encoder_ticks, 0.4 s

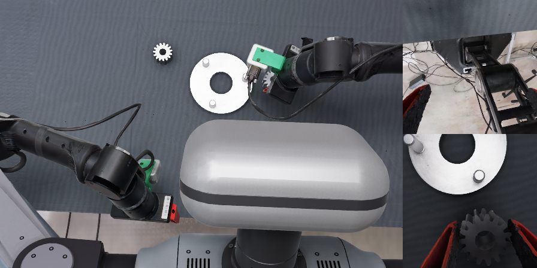R joints 19 148 -57 -31 -73 24, 367 -73 81, 12 31 -94, 93 -38 0, 42. L joints -3 134 -19 25 88 -107, 81 164 107, -30 -20 -93, -5 -97 23, 86. Camera 100 71 1082, 15 0 -99, 2 -100 0
2269,3729,1397,1694,1223,2324,42,2013,3570,1834,2335,3049,834,86

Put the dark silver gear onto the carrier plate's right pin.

2265,3753,1360,1692,1233,2310,0,2013,3570,1834,2335,3049,834,86
